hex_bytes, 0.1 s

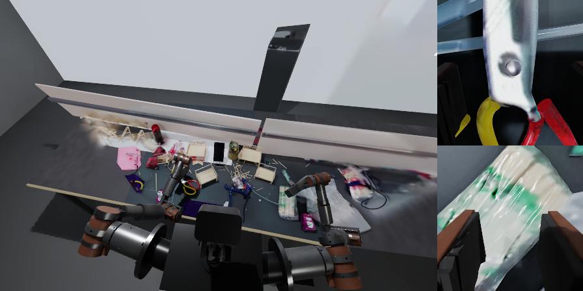R 512 1117 535, 4 96 28, 84 -18 50, 27. L -229 1221 658, 0 100 0, 49 1 87, 47. Camera 1259, 2 78 63, 100 -3 0

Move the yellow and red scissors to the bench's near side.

800800800800800800A388247F5809800800800590
